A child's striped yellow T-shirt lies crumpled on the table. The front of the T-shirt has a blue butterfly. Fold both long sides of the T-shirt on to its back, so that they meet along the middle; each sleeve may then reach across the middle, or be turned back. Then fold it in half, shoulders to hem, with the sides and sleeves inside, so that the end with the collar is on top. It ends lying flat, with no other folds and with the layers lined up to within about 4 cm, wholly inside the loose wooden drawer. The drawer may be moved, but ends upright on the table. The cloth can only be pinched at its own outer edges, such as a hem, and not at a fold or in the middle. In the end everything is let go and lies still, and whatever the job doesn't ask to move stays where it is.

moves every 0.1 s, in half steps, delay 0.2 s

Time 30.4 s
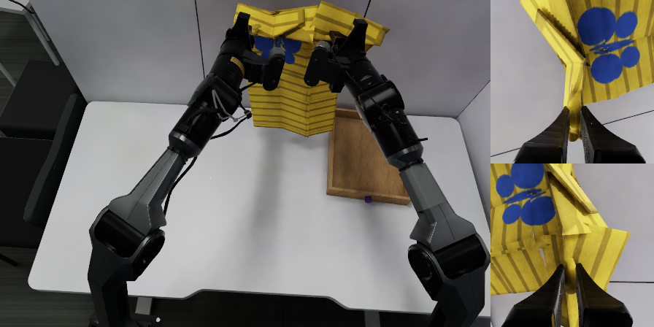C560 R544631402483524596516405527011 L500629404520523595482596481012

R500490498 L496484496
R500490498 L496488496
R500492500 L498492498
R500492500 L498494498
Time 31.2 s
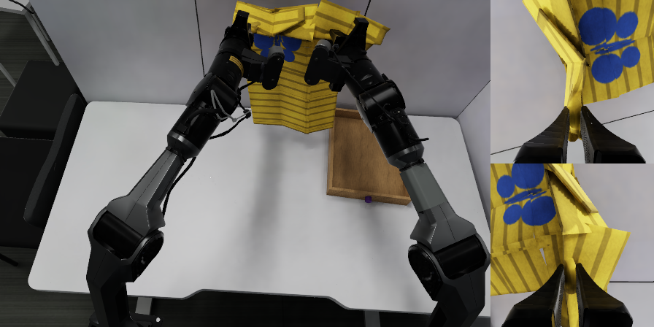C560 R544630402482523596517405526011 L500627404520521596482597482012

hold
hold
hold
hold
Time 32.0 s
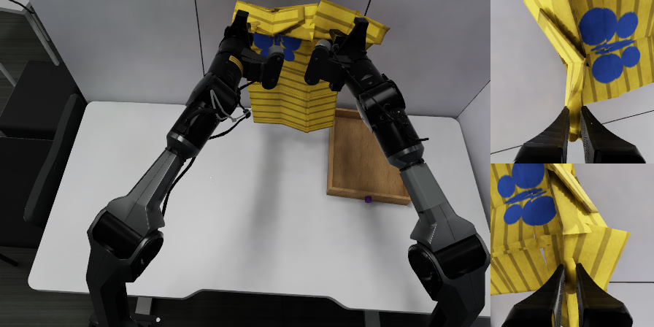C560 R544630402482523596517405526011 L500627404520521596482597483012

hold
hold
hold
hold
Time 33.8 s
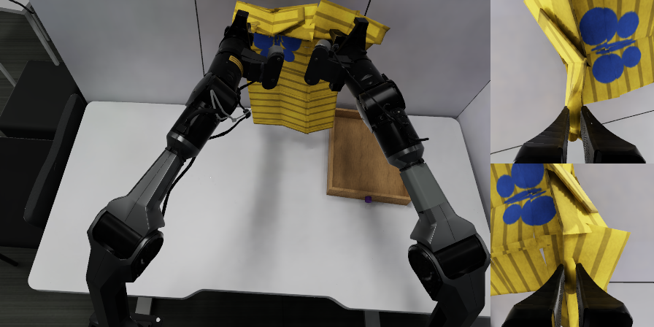C560 R543630402482523596517405526011 L499627404520521596482597483012

R459570483477492492490 L458566477469488492490
R474582480471492490490 L474578472467490492490
R489584465471494492490 L489582461469492494490
R496576448473496494490 L498578446473494494490
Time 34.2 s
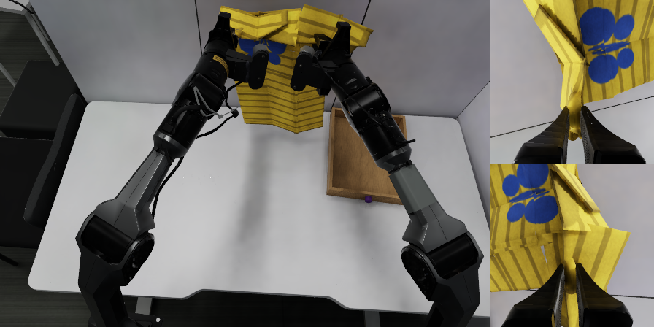C560 R535637399478530593511406533011 L490634401515533593487594468012

R499570436478496496490 L503574436475494494490
R498546454484498499490 L506550451484498497490
R498540450488498499490 L506546447488498499490
R500542442488498499490 L505548437486498499490
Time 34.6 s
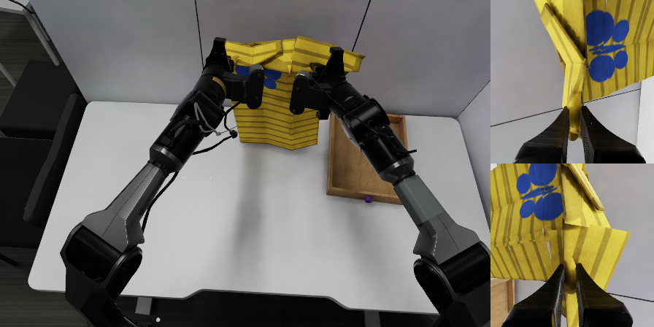C560 R536646391477541588507410543011 L490643394514543589492590458012

R501548428486498499490 L506554425484498497490
R500536446490498499490 L508542443488498499490
R500540446490500499490 L506546443488496501490
R500546442488500499490 L503554438486496501490
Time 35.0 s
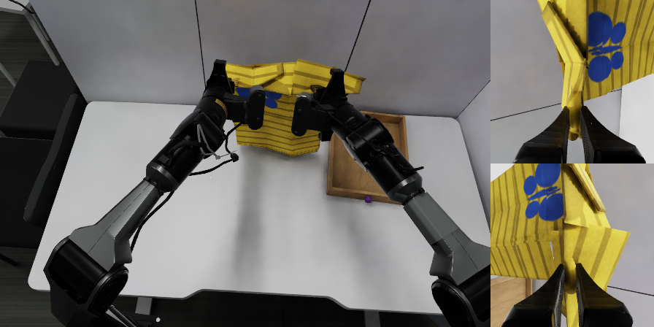C560 R536652381476546585506413549011 L490649384514547587494588453012

R501556432486498499490 L502562428484498501490
R500544450488498499490 L502550444486498501490
R500544448490500499490 L502548444486498501490
R500548442488500499490 L503554438486498501490
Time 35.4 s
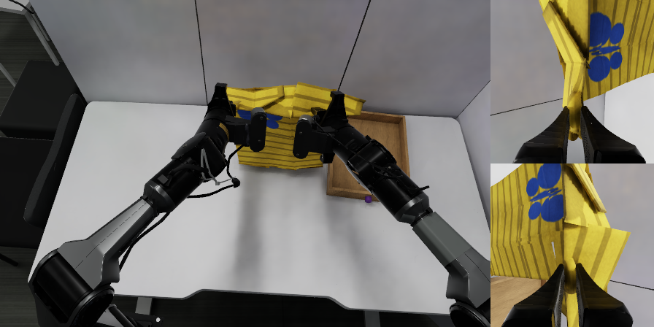C560 R536659370476552582505416555011 L491656373513553584495585447012

R501556432486500499490 L502562428484498501490
R500544448488500499490 L502550444488498503490
R502546448488500499490 L500550444486496503490
R504552442488500497490 L499554438486496503490
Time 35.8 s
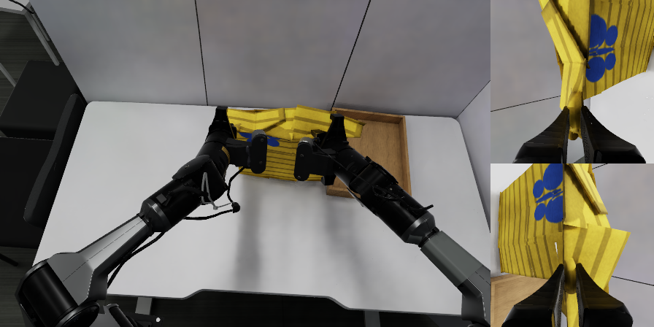C560 R536665360475556579504419559011 L491663363513558580496581442012

R503562432486500497490 L499562428484498503490
R502550450488500497490 L498550444488498503490
R504552450488500497490 L498552444488498503490
R506556443486500495490 L497556438488498503490
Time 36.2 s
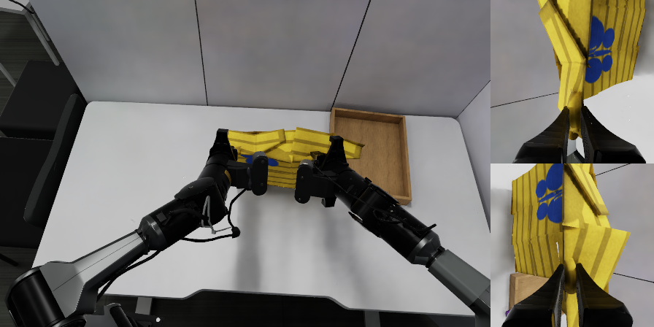C560 R536672351474561575503423564011 L492670354513563577497578437012

R505564431484502495490 L499564430486498503490
R504552448488502495490 L496550446488496503490
R508554449488504495490 L496550448488496503490
R510554451488502495490 L494550446488498503490
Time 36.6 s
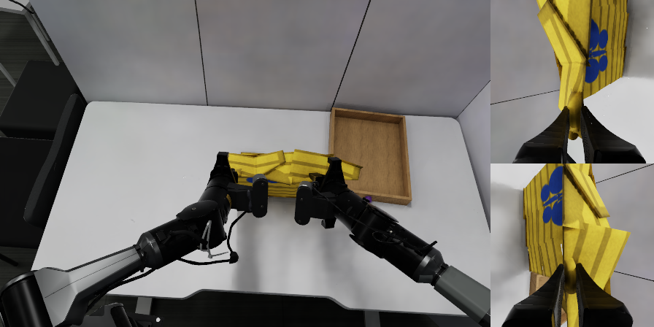C560 R536680341473565571502427568011 L492678344513567573499574432012

R510554449488502495490 L494552446488498505490
R511550455487502493490 L494546452490498505490
R509542463489504493490 L495538460492498505490
R510536471491504493490 L494532468494498504490
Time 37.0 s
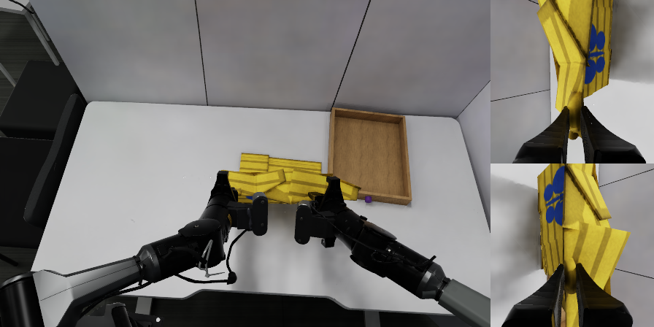C560 R536686334473568568502430571011 L492685337513571569499570429012

R512532477494504494490 L494528474494498504490
R513530481494504494490 L492524479496498506490
R511526483494504494490 L492522479496500506490
R509524483496502494490 L492522481496500506490
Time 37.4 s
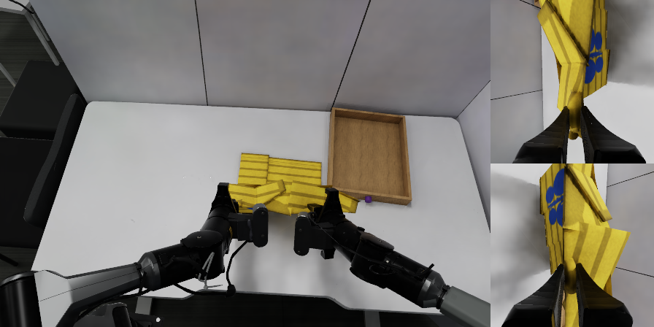C560 R536689330473570566502432573011 L492688333514572568500568427012

R511524483495502492490 L492522481496500506490
R511526483495502492490 L492522481496498506490
R511522487495502492490 L493518485496498506490
R512518493495504492490 L493514490
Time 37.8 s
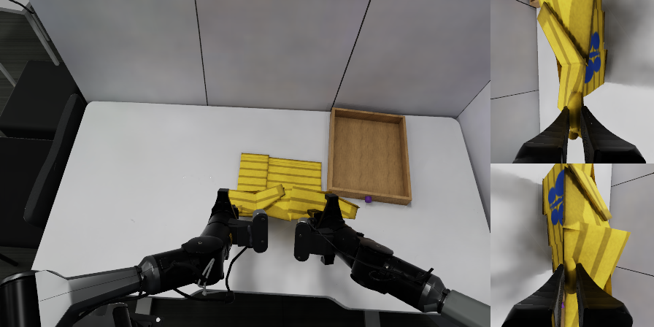C560 R536691328473571565501433574011 L492689331514573567500568426012

R512514497498504494490 L494510494
R512512497498504494490 L494510494
R512512497498504494490 L494510494
R512512497497504492490 L494510494
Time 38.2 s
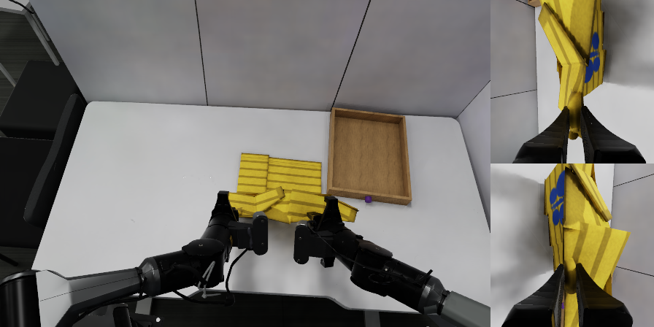C560 R536691327473571565502433574011 L492690330513573567501567426012

R512514497497504492490 L494512494
R512514497497504492490 L494510494
R512512499497504492490 L496510496
R512514499497502492490 L498508496
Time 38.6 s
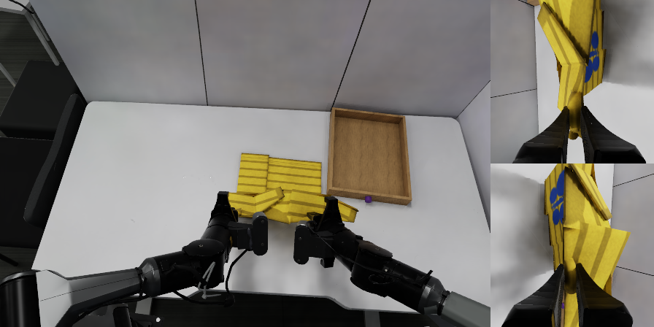C560 R535691327473571565502433574011 L492690330512573567500567426012

R512514499497502492490 L498508496
R512514499497502492490 L498508496
R512514497497502492490 L498508498
R512514497497502492490 L498508498
R512512499498502494490 L498508498
R510512499498504494490 L498508498
R510510499498502494490 L498508498
R510510499498504494490 L498508498
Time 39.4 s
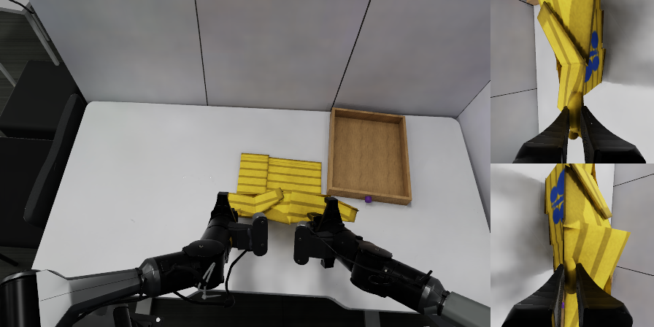C560 R536692327473571565501433574011 L492690330512573567500567426012

R510510499498502494490 L498508498
R510510499498504494490 L498506498
R510510499498504494490 L498504498
R508510499498504496490
R508510499
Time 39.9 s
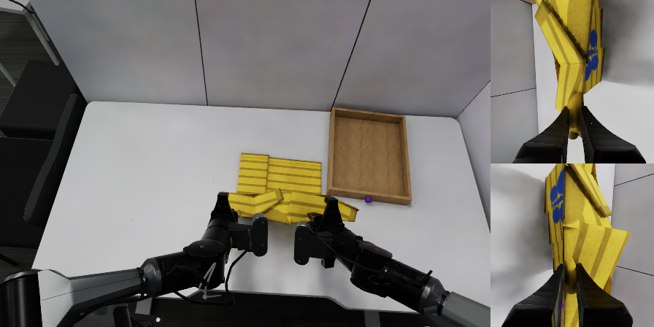C560 R536692327474571565501433574011 L491691330511574567499567426012

R508510499
R508510499
R508510499
R509528481494502494490 L501518482496500498490
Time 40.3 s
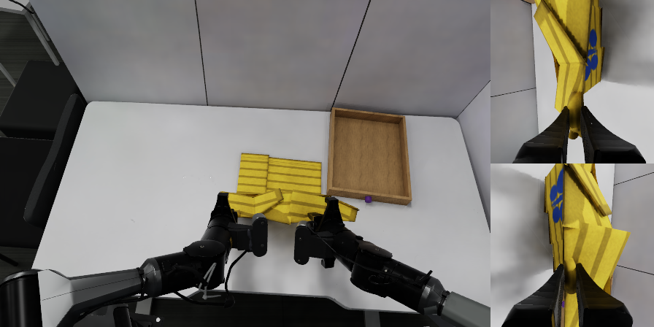C560 R536692327474571565502433574011 L491691330511574567499567426012

R507544465490500495490 L501534466492500499490
R506560449486500495490 L500552450488498497490
R506564443486500495490 L502560442486496495490
R504564442486500497490 L501562440486496495490
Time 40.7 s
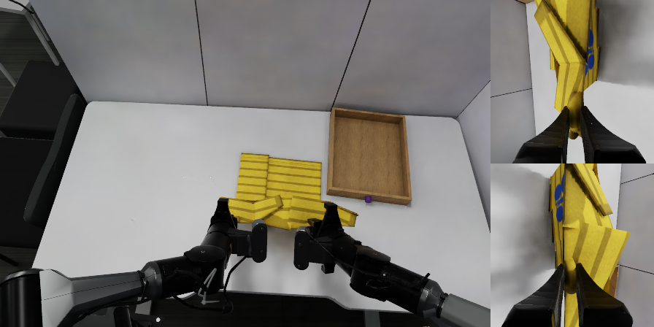C560 R537697323475575562500436577011 L491695325511576564498565424012

R503564440486500497490 L503562440486496495490
R503564440486500497490 L505564439483496493490
R499564440486498497490 L505562439483496491490
R499566440484498495490 L505564437481496491490
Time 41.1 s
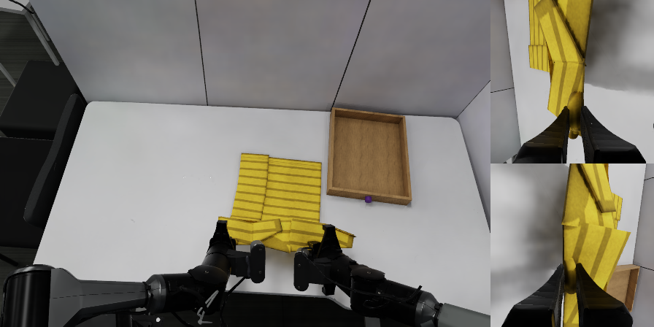C560 R537707313476580555499443582011 L490706316510580559499559419012

R499570440484498495490 L505564435481494491490
R499568440483498493490 L505562437481494491490
R501548460490498495490 L505542458487496493490
R502542468492498495490 L505538465489496493490
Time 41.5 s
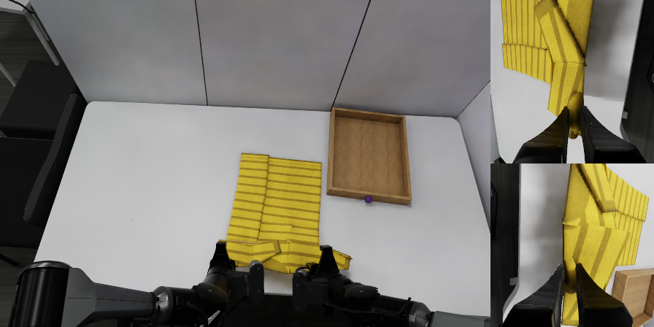C560 R537718302476585548496450587011 L490717305511586550502551414012

R502542470494498494490 L504536468491496493490
R502544468493498492490 L506536467493496492490
R504540472493498492490 L506530473493498492490
R504532478493498492490 L506524479495498492490
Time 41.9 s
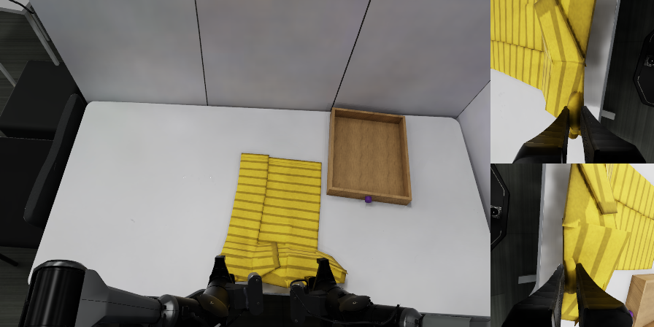C560 R536723298477586545495453588011 L490723300512587547505547412012

R505524486496498494490 L507516485498500494490
R505522488 L507514487
R507522487 L507512489498500496490
R507522487498500494490 L505514488
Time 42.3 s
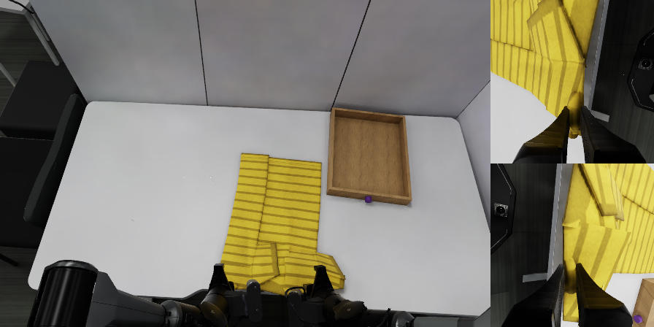C560 R536726295478588543494455589011 L490726297513588546507545411012

R507522487498500494490 L505514488496500496490
R507524487497498492490 L505516486496502494490
R507522489498498494490 L505514488496502494490
R507516491498500494490 L505508492
